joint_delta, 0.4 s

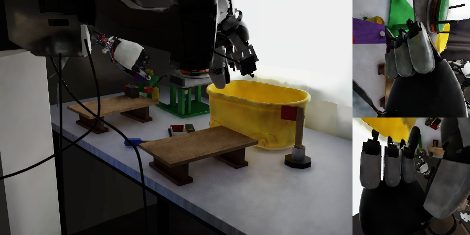R joints 8 -20 23 -11 -29 -65, 315 -179 212, -16 31 -94, -88 -48 -1, 40, tips 33 107 75, 35 42 81, 22 77 10, 38 76 -3, 52 74 -17. L joints 91 -53 99 -150 84 -101, 474 411 111, 33 15 -93, 19 -98 -10, 54, tips 31 -108 76, 32 -28 79, 21 -71 12, 36 -70 -1, 51 -70 -13. Camera -400 -886 438, 60 74 -30, 78 -63 0

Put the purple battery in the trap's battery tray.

R500500500500500500506t500500500i500501500r500500500 L562390645429534509456t500500500l500500500
